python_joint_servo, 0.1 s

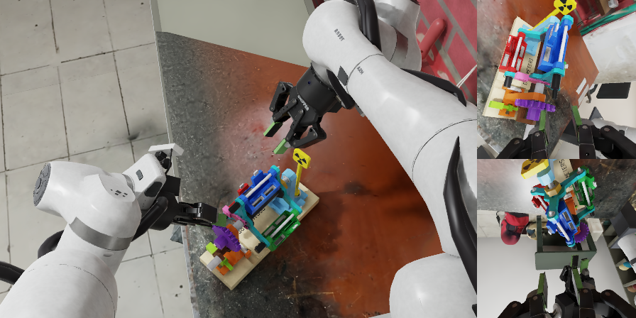R joints 10 3 -16 -111 35 99 63, 531 -146 336, -12 57 -81, -98 -20 0, 37. L joints -14 -5 4 -139 -59 121 57, 443 -3 242, -6 -74 -67, -42 -59 69, 34. Camera 2 62 1208, 50 -13 -86, -25 -97 0
right.servo_j([0.169, 0.049, -0.283, -1.935, 0.603, 1.732, 1.107])
right.gripper.move(0.037)
left.servo_j([-0.239, -0.089, 0.076, -2.429, -1.036, 2.116, 0.990])
left.gripper.move(0.034)

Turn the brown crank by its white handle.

left.servo_j([-0.257, -0.163, 0.059, -2.546, -1.088, 2.248, 1.166])
